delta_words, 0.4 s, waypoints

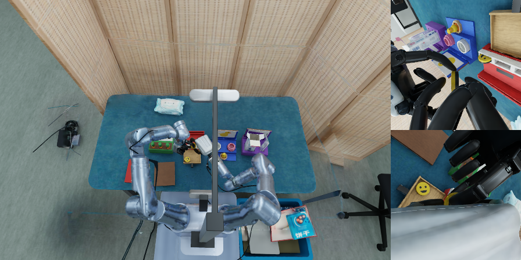R -7 1196 527, -69 71 16, -40 -55 73, 34, tips -8 96 116, -25 123 142, -25 80 84, -39 82 69, -57 80 62. L -15 1200 523, 80 49 34, -58 77 27, 30, tips 27 93 116, 56 116 140, 46 80 85, 53 84 62, 67 80 48. Camera 1366, 0 88 47, 100 0 0

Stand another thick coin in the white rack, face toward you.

R up 1 tipaway 0 close 10t500500500 L right 1 up 1 tipaway 0 close 30t496503492i498489495
